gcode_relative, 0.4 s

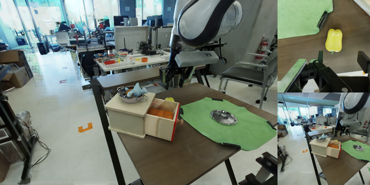R 708 134 121, 18 -3 -98, 9 100 -2, 65. Camera 268 455 369, 83 -30 -46, -36 -93 -3

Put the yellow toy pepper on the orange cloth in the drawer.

G91 G1 X-0.1 Y0.2 Z-3.8 A-0.2 B0.2 C-1.0 S64.8
